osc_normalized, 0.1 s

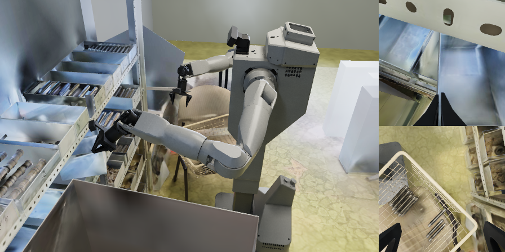R 453 -238 490, 7 40 -91, 98 -18 0, 89. L 680 552 710, 73 26 -63, 34 -94 1, 3. Camera 140 1575 1577, 11 -82 -56, -99 -14 0

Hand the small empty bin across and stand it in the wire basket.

[0.000, 0.000, 0.000, 0.000, 0.000, 0.000, -0.98, -0.087, -0.017, -0.005, -0.003, 0.009, -0.014, 1.00]
